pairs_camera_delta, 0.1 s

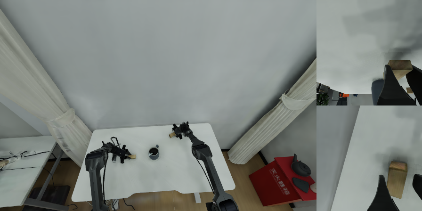R 158 258 1220, -22 37 90, 44 86 -25, 47. L -243 429 1086, 55 55 63, -6 -72 69, 28. Camera 1117, -1 -69 -73

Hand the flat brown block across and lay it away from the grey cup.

R: position x=-1 y=+12 z=+17 rotation rx=-0.2 ry=+0.0 rz=+0.3 grip=-1 | L: position x=+0 y=+9 z=+9 rotation rx=-0.1 ry=+0.1 rz=+0.0 grip=-16
